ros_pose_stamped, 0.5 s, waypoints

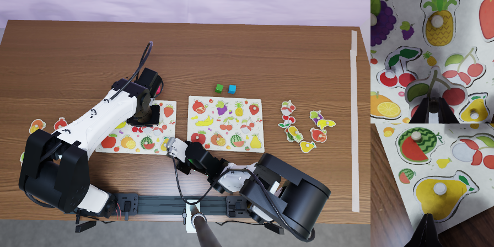R 184 39 18, 36 70 -61, 90 -44 2, 0. L 280 128 70, 1 -1 -100, -1 -100 1, 11. Camera 60 0 795, 29 -1 -96, 1 -100 1
right_pose: {position: {x: 0.1839, y: 0.0390, z: 0.0184}, orientation: {x: -0.761, y: -0.477, z: -0.377, w: 0.225}}
right_gripper: {position: 0.0000}
left_pose: {position: {x: 0.2802, y: 0.1277, z: 0.0701}, orientation: {x: 1.000, y: -0.005, z: 0.006, w: 0.003}}
left_gripper: {position: 0.0108}

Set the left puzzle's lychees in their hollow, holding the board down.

right_pose: {position: {x: 0.1763, y: 0.0286, z: 0.0031}, orientation: {x: -0.776, y: -0.484, z: -0.345, w: 0.212}}
left_pose: {position: {x: 0.2844, y: 0.0884, z: 0.0303}, orientation: {x: 0.987, y: -0.160, z: 0.007, w: 0.000}}
left_gripper: {position: 0.0038}
